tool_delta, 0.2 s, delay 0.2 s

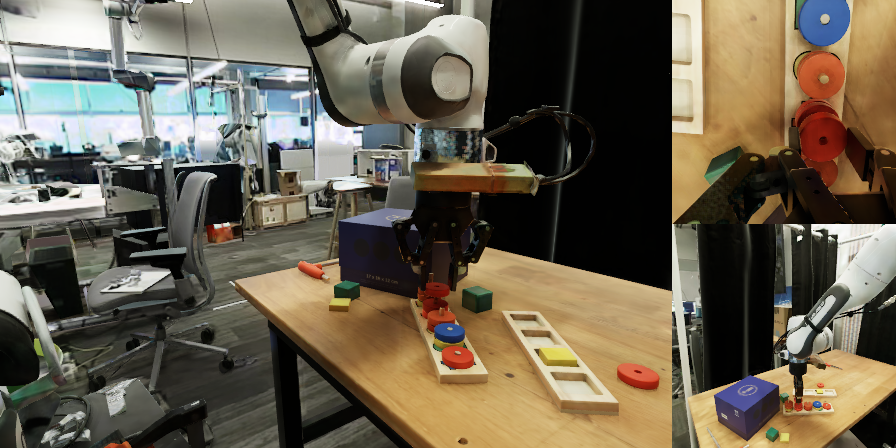R 140 204 550, -4 100 0, -100 -4 2, 35. Camera 269, -1 20 98, 100 3 0

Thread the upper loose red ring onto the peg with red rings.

R501501515500500500465
